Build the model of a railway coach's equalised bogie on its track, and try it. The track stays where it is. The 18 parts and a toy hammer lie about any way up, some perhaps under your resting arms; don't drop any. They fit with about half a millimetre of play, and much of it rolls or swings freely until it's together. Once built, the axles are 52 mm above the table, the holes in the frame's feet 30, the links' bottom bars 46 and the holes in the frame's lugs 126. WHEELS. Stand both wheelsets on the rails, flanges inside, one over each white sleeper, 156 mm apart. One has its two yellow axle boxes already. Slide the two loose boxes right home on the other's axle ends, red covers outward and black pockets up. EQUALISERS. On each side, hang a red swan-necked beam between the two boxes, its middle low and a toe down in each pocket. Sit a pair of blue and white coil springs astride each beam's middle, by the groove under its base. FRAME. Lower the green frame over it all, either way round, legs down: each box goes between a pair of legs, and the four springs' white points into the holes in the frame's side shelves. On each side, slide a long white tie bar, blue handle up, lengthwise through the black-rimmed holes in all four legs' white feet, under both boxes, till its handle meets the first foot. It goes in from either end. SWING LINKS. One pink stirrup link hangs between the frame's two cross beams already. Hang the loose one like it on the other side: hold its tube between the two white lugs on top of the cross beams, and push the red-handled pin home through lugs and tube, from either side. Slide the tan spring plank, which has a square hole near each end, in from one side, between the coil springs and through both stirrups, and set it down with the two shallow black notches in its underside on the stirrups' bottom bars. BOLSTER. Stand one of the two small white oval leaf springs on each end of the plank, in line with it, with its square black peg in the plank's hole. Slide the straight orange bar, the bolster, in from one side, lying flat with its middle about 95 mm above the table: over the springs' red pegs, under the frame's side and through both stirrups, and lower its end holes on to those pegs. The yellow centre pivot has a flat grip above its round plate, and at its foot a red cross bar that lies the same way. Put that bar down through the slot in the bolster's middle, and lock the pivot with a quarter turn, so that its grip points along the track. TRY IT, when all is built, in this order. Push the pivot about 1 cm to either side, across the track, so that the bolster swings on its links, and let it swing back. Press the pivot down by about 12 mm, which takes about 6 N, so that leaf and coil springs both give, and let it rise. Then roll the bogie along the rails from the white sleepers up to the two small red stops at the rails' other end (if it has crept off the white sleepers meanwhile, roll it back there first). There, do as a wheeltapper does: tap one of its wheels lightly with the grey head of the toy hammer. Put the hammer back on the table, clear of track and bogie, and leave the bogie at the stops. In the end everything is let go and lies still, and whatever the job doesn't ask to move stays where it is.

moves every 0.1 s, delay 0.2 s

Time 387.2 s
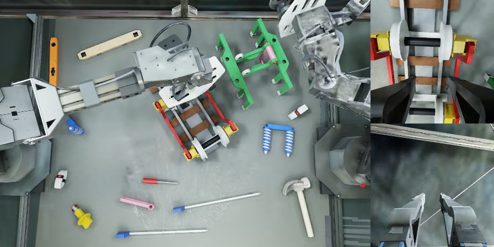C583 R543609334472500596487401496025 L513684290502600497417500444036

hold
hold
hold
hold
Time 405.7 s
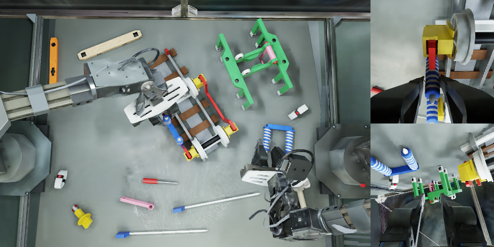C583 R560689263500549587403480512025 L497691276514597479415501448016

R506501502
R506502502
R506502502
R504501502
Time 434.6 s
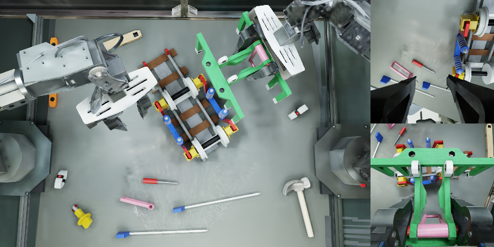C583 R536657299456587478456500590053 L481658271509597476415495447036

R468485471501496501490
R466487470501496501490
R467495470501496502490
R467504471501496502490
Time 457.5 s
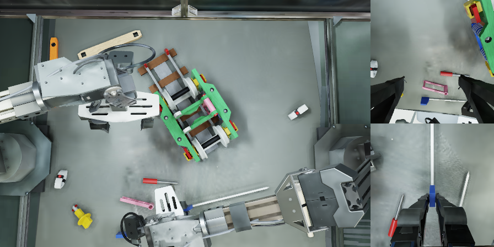C583 R512701219523597508528501404008 L477665268493598482400493504066

R528495495500478501492 L530500508504521495500
R526496495501478501492 L530500508504521495500
R525497495501479500492 L531500508504521495500
R524497495501479500492 L531500508504521495500
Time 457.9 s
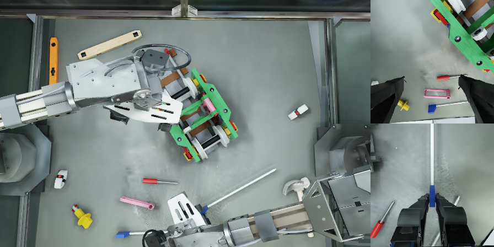C583 R522700217520597514552501415008 L487667271492599487404496529066

R523497494500478500492 L531500508504522495500
R523498494500478501492 L531501508504522495500
R522498493500478501492 L531502508504521495500
R522498493500478500492 L531501507504521494500
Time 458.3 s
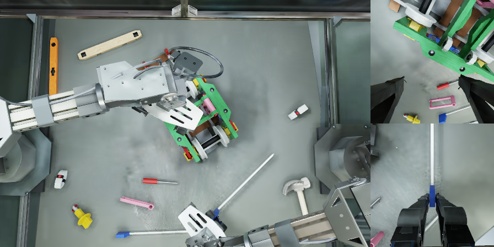C583 R530700214515597519576502435008 L498671274493599492417499556066

R521498494501478500492 L531502507504521494500
R522500494501479500492 L531502507504521494500
R521500493501479500492 L529503506504519494500
R522500494501478500492 L526504507504517494500
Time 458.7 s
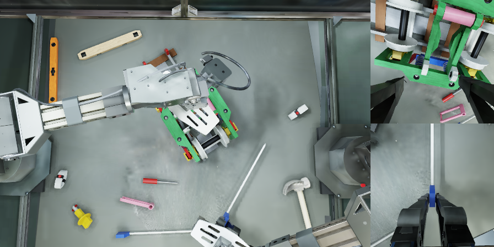C583 R537700210509597523590502457008 L508675276495600496435500576066

R521500493501478500492 L520504507504513495500
R520500493501478500492 L514505507503509495500
R519501493501478500492 L509504504502505496500
R519501493501478500492 L506503503502502496500
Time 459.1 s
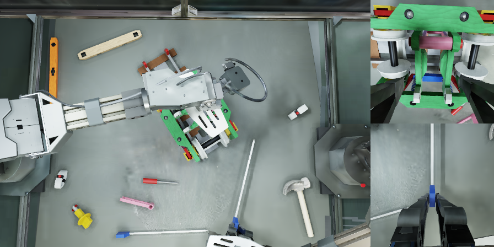C583 R542699207503597525598503480008 L513680278497600499446500584066

R519501493501478499492 L502501501502501498500
R519501493501478499492 L502496501
R518501493501479500492 L501494501
R517502493501479500492 L501493500
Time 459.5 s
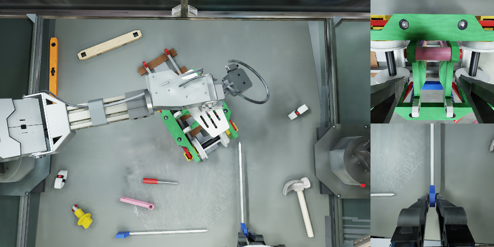C583 R549699203495597525599503511008 L514682279499600500447500585066

R515502492501478500492 L501493500
R512502490501478499492 L501493500
R505504489502480499492 L501493500
R499506490502484499492 L501493499
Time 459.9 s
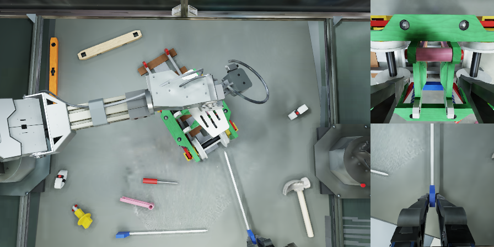C583 R552699199488597522594503534008 L514682279499600500447499585066

R498506495502490499492 L501493499
R495507498502494499492 L501493500
R492506501502495499492 L501494500
R492506502502496498492 L500496500
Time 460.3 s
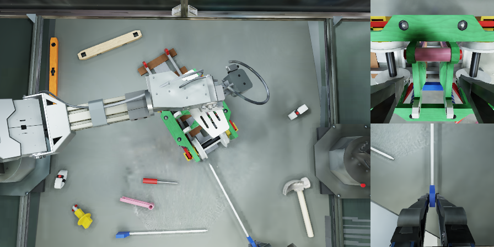C583 R551699196485597521587503548008 L514681279499600501447499585066

R493506502502497498492 L500497500
R494505504
R495505506
R496505507
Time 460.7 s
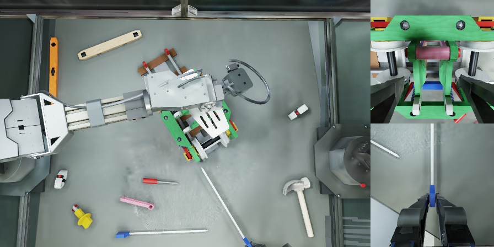C583 R549699196485597521585502552008 L514680279500600501448499585066

R495506508
R495505508
R496505507
R498505506
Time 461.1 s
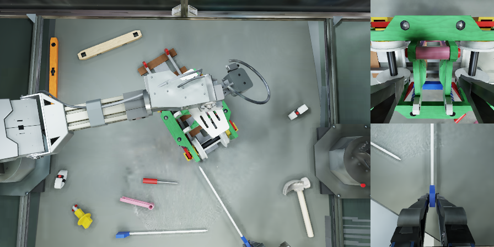C583 R548700197485596521586502552008 L514680279500600501448499585066

R499505504
R500505504
R500505504
R500505504
R500504503
R500503503
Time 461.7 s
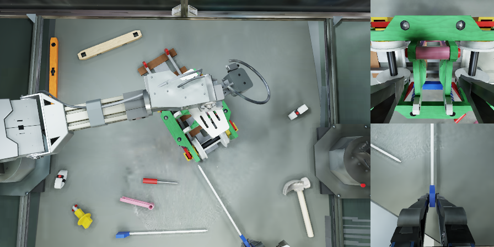C583 R548700198485596522586501552008 L514680279500600501448499585066

R500502501
hold
hold
hold
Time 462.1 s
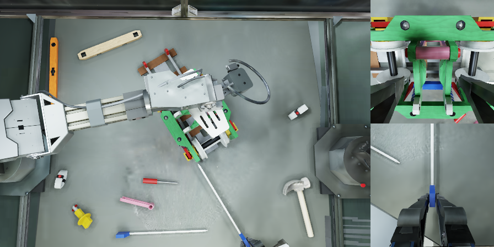C583 R548701198486596523586501552008 L514680279500600501448499585066

hold
L500503500
L500505500
L501507501
L501508500
L501506500
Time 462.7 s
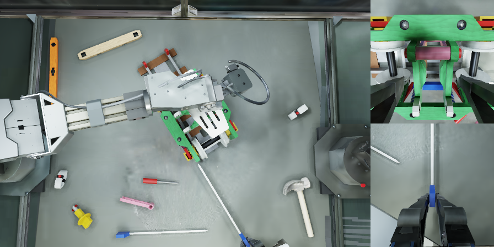C583 R548701198486596523586501552009 L514682279500600501448499585066

L501507500
L500509500
L500508500
L500508500
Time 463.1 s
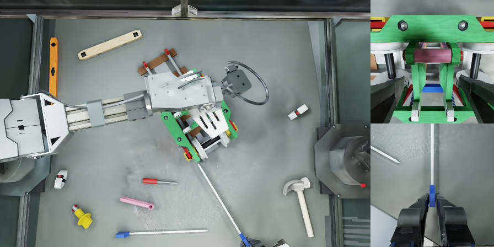C583 R548701198486596523586501552009 L514684279500600501447500585066

L501509500
L500509499
L500509500
L501510500
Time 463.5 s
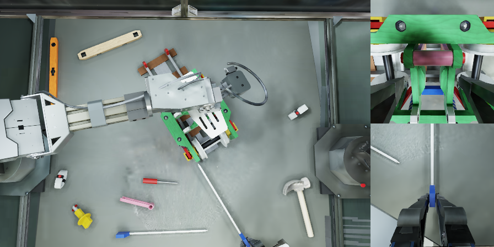C583 R548701198486596523586501552009 L514686279501600501447500585066

L501508500
L500506500
L500506500
L500506500
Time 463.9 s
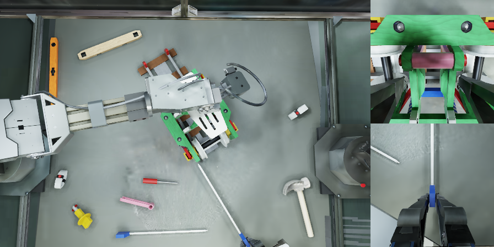C583 R548701198486596523586501552009 L514687279501600501447500585066

L500505500
L501504500
L500505499
L499505500
L500504499
L499505500
L500503499
L500502500
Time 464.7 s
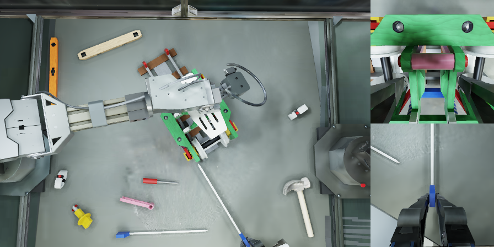C583 R548701198486596523586501552009 L514687279500600501448500585066

hold
hold
hold
hold
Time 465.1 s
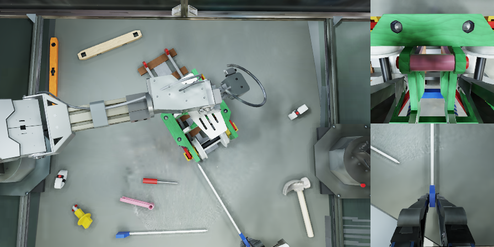C583 R548701198486596523586501552009 L514688278500600501448499585066

L500500501499500499479
L500500500499500499479
L500499501500500500489
L500498501500500500493
L500498500500500499493
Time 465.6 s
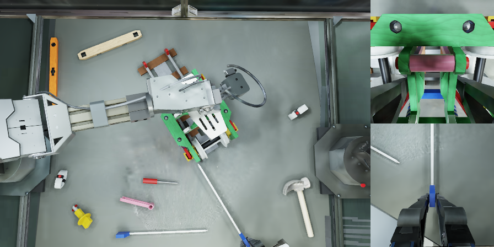C583 R548701198486596523586501552009 L514688278500600500448500585053

L500499501500500500493
L500498500
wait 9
R500500502
R501501504500500499491
R501501506500500498492
R501502507501500498492
R501501505
R501501502
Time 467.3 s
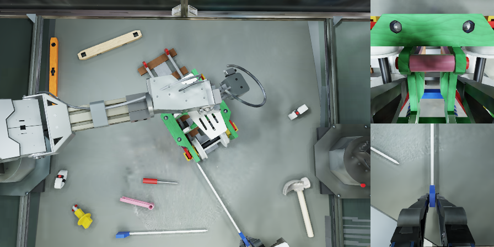C583 R547701199487596523585500552009 L514688278500600500448500585053

R501501502
R502501502
R501501502
hold
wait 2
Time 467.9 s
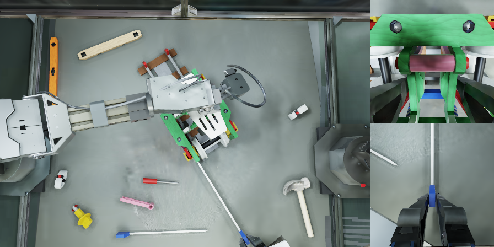C583 R548701200487596523585499552009 L514688278500600501448500585053

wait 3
R499499500
R499500499
R499500500
R498499500
R498500501
R498500501
R498500501
hold
R498500501
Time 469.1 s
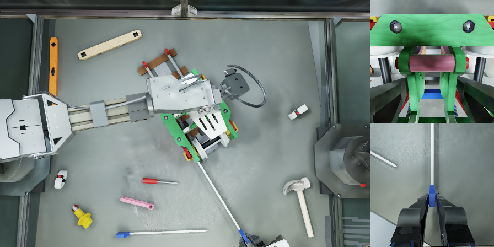C583 R547701201488596524585498552009 L514688278500600501448500585053

R498499501
R498499502
R498499501
hold
R498500501
R499499502
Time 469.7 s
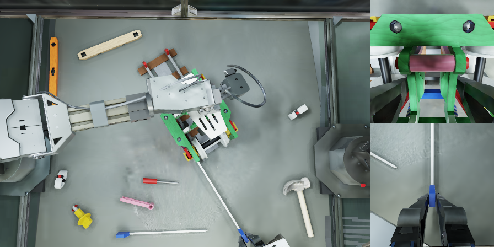C583 R547701201488596524585498552009 L514688278500600501448500585053

R498499503
R496500504
R497500504
R498499503
hold
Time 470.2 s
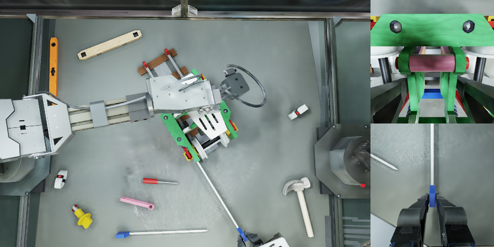C583 R546701202488596524585498552009 L514688278500600501448500585053

R499500502
hold
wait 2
R499499502
R499499503
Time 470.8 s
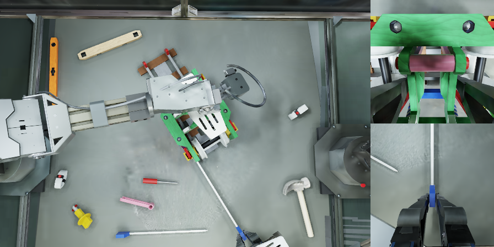C583 R546702203488596524585498552009 L514688278500600501448499585053

R498499504
R497498504
R497498504
R497498504
R497497502
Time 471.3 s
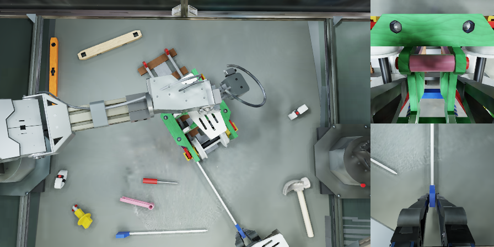C583 R545702204488596524585498552009 L514688278500600501448499585053

R499498501
R499498500
R500498500
R500498500
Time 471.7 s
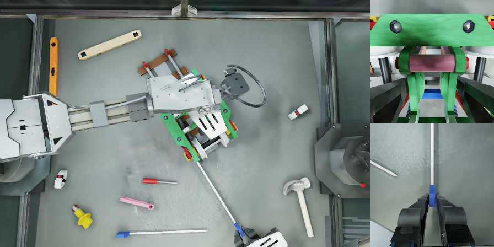C583 R544702205488596524585498552008 L514688278500600501448500585053

R499498499
hold
R500498499
R500498499
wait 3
R499500502
R498499503
R497499506
R496500506
R496500507
R497500507
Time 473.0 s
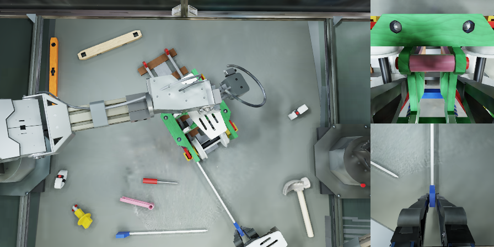C583 R544701206487596523585499552008 L514688278500600500448500585053

R497500507
R496501508
R497500507
R497501506
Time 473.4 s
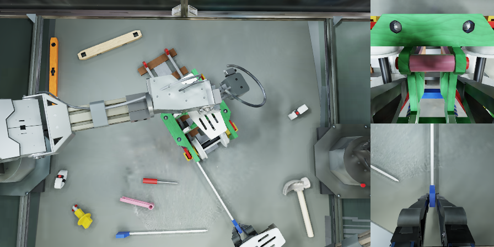C583 R542701208487597523585499552008 L514688278500600500448500585053

R498501506
R497501507
R497501508
R497500508
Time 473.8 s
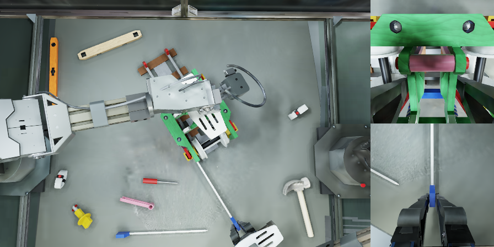C583 R542701209487596523585499552008 L514688278500600500448500585053

R497501508
R496501507
R497501508
R497500507
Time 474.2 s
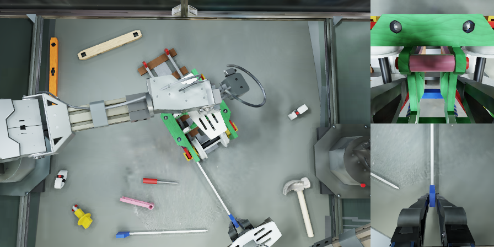C583 R540701211487596523585499552008 L514688278500600500448500585053

R497500507
R497500506
R497501506
R497501507
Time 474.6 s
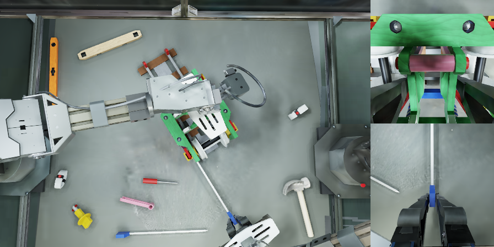C583 R539701213487596523585499552008 L514688278500600500448500585053

R497501507
R497501507
R497500507
R497501507
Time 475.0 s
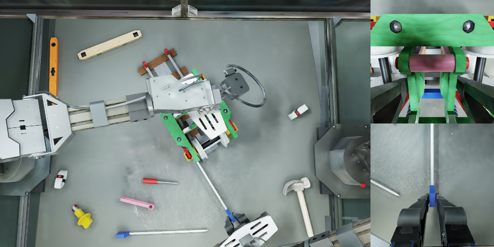C583 R539701214487596523585499552008 L514688278500600500448500585053

R496501507
R496501507
R497501507
R497501507
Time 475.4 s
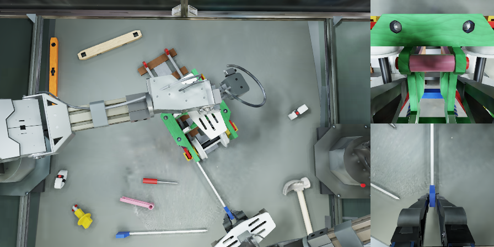C583 R537701216487596523585499552008 L514688278500600500448500585053

R498501505
R497501506
R497501506
R497501507
